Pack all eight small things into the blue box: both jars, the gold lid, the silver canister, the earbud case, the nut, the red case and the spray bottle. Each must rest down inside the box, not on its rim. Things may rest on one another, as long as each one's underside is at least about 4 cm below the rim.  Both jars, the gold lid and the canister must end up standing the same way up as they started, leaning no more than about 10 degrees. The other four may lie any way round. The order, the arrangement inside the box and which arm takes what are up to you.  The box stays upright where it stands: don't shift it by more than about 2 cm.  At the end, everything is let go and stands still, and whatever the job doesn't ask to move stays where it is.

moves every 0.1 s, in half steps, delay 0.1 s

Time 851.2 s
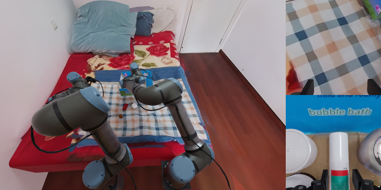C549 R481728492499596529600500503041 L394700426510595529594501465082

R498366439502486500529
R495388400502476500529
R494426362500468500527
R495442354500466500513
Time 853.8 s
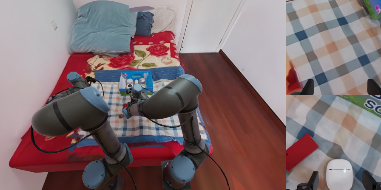C549 R477733423483595525583500556070 L394700426510595529594501465082

R502522500
R502518498
R502512500500500500460
R502508500500500500460
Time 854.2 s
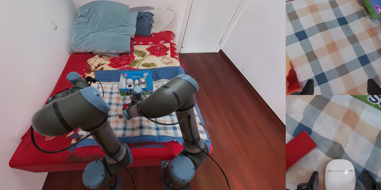C549 R477736423483595525583500556069 L394700426510595529594501465082

R502486500500500500460
R502466498498500500460
R498420512500504500460
R494386528500508500460
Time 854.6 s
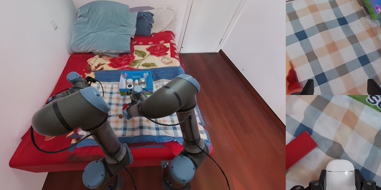C549 R477731423483595524583500556046 L394700426510595529594501465082

R486366559500518500460
R482372576500524500490
R474390604500532500490
R473406615502534500490
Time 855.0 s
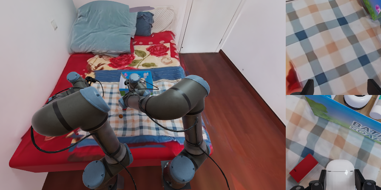C549 R474708435486595527589500545046 L394700426510595529594501465082

R468436635500540500490
R467460641500542500490
R467498645498544500490
R467522645500542500490
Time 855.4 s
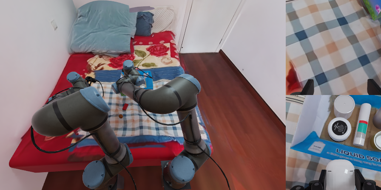C549 R467698460493595530598500522046 L394700426510595529594501465082

R471556625500534500490
R474570608500528500490
R485568571498514500490
R489556551498508500490
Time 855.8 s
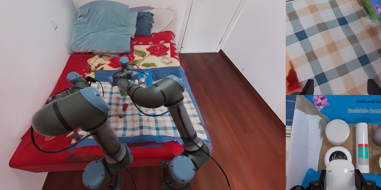C549 R462708480498595530600501504046 L394700426510595529594501465082

R499532520
R499516510
R502504500
hold
